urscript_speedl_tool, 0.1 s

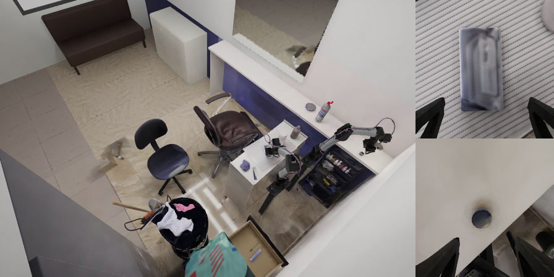R 1349 1635 1020, 12 99 -5, -17 -3 -98, 60. L 590 1792 1100, -1 89 45, 100 -3 9, 89. Camera 2139, 0 82 57, 100 0 0

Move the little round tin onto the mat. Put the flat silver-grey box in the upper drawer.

speedl(in_tool([-0.005, -0.002, 0.000, 0.00, 0.00, 0.00]), a=5) # right
rq_move(85) # right
speedl(in_tool([-0.001, -0.016, 0.004, 0.04, -0.01, -0.06]), a=5) # left
rq_move(1) # left
